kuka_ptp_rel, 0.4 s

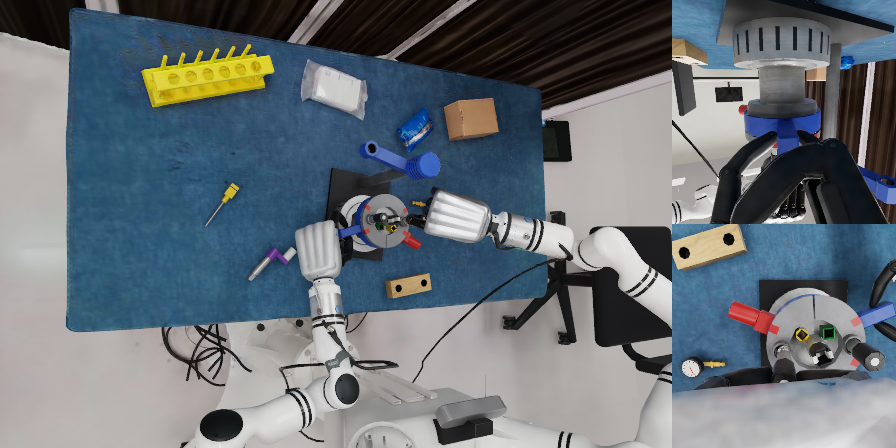R joints 63 -67 32 -83 10 -27 236, 410 -21 208, -8 3 -100, 13 99 2, 18, tips -9 99 114, -28 115 144, -26 72 85, -38 80 64, -56 81 57. L joints -19 -111 -23 -109 48 74 32, 385 92 117, 33 -92 -22, 94 33 1, 17, tips 21 98 106, 48 121 136, 41 79 83, 54 82 67, 68 86 54. Camera 345 507 967, 6 -42 -91, -1 -91 42

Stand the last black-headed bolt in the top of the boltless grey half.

R: PTP_REL {A1 -4.83, A2 -0.97, A3 7.12, A4 -19.27, A5 3.01, A6 32.49, A7 0.75}
R: GRIP(0.0)
L: GRIP(0.0)
